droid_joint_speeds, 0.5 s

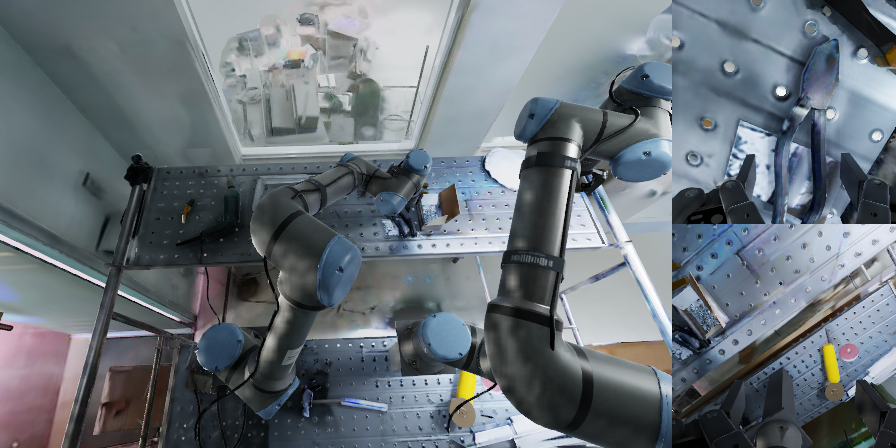R joints -111 -76 -91 -103 90 13, 307 -537 852, 0 0 -100, -57 -82 0, 81. L joints -129 -125 -87 -57 91 -66, 443 -252 494, 2 0 -100, 44 -90 0, 66. Camera -117 -4 1531, 46 -2 -89, -4 -100 0

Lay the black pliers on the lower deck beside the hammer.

[0.00, 0.00, 0.00, 0.00, 0.00, 0.00, 0.07, 0.00, -0.02, 0.01, 0.01, 0.00, 0.00, 0.25]
